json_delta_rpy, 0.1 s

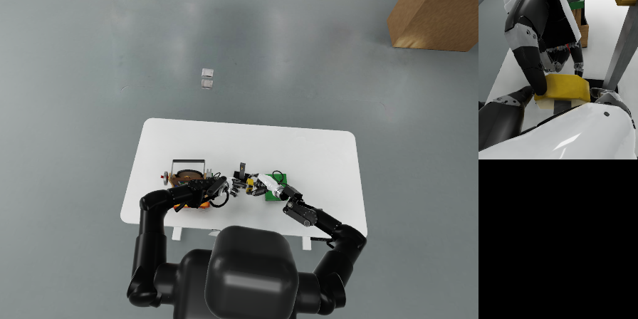R 409 -40 104, -8 85 -52, 99 1 -14, 68, tips -17 105 205, -15 191 216, -32 110 174, -53 115 167, -72 125 156. L 413 -38 117, 20 -93 -30, 46 36 -81, 61, tips 29 102 189, 31 195 198, 39 126 148, 60 131 142, 82 134 135. Camera 37 5 1247, 41 0 -91, 4 -100 1

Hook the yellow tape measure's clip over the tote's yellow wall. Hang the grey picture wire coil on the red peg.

{"right": {"position": {"x": 0.1, "y": 0.1, "z": 0.3}, "grip": 0.83}, "left": {"position": {"x": 0.1, "y": -0.1, "z": 0.3}, "grip": 0.20}}
